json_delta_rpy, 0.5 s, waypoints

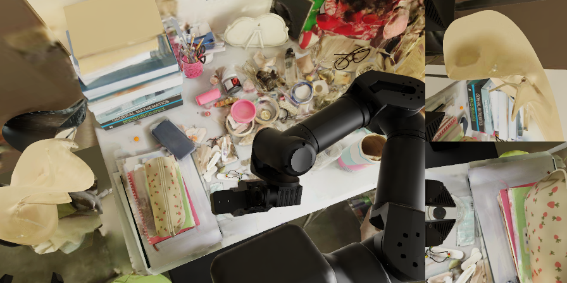R 212 -41 109, 9 29 -95, 96 -28 0, 18. L 260 452 217, 89 -36 -28, -36 -93 4, 108. Camera 168 38 991, 25 -11 -96, -41 -91 0

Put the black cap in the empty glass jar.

{"right": {"position": {"x": -1.8, "y": 1.4, "z": -4.9}, "rotation": {"roll": 0.5, "pitch": 0.0, "yaw": 0.6}, "grip": 0.31}}
